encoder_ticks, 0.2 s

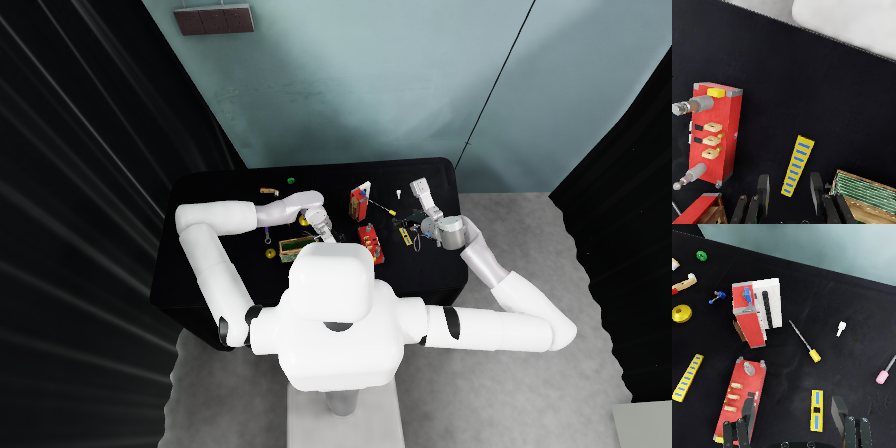R joints -12 77 10 -130 91 46 -17, 416 -229 223, 62 31 -72, 45 -89 0, 72. L joints -99 28 111 -103 -8 5 -56, 358 5 119, 0 -27 -96, -44 86 -24, 42. Camera -193 4 1278, 48 0 -88, 0 -100 0
1908,2930,2157,571,3085,2569,1851,72,916,2363,3314,871,1961,2109,1406,42

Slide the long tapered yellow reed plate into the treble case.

1908,2930,2157,571,3085,2569,1851,72,906,2297,3347,877,2018,2108,1382,41
